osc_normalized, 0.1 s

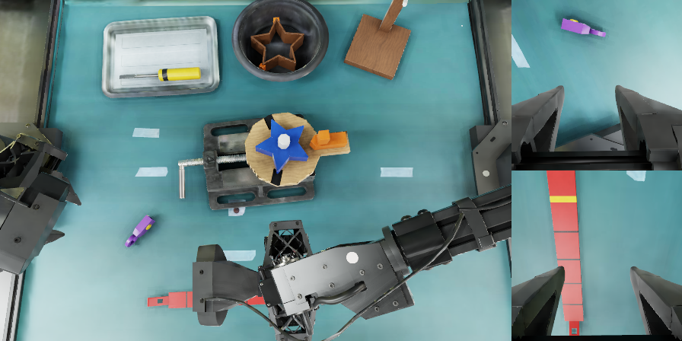R -168 -35 91, 0 -2 -100, 100 5 0, 47. L -86 266 182, -11 -23 -97, -92 39 1, 40. Camera -139 0 674, 23 2 -97, 0 -100 -2

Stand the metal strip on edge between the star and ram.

[-0.038, 0.002, -0.070, 0.000, 0.000, 0.000, -0.21, 0.000, 0.000, 0.000, 0.000, 0.000, 0.000, -0.04]
